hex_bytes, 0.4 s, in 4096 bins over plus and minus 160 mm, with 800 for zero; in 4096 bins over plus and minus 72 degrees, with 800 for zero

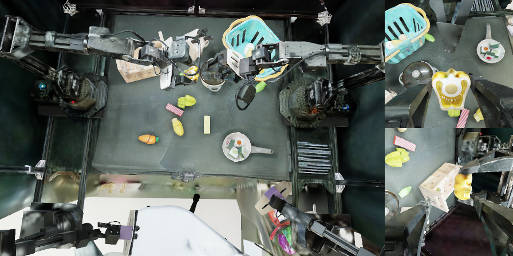R 65 689 315, -77 63 3, -63 -77 2, 57. L 9 706 315, 79 61 -3, -4 0 -100, 44. Camera 994, 1 98 20, 100 -1 0

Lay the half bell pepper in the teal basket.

7FD7F97FF8017FD7F80007FA7FF802800800800762
